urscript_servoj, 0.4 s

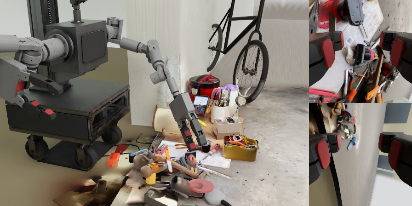R joints -24 -20 38 115 -141 -122 -142, 171 -498 411, 93 2 -36, 36 2 93, 106. L joints 11 93 30 -54 -67 26 -129, 685 3 59, 51 -38 -77, 51 -58 63, 106. Camera 1026 -1619 904, -32 88 -34, 94 34 0
servoj([-0.4194, -0.3549, 0.6651, 1.9990, -2.4555, -2.1349, -2.4819]) # right
rq_move(0) # right
servoj([0.1921, 1.6154, 0.5175, -0.9437, -1.1667, 0.4514, -2.2492]) # left
rq_move(0) # left

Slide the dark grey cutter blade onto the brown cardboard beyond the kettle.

servoj([0.1962, 1.5454, 0.5023, -0.9758, -1.1836, 0.4063, -2.2250]) # left
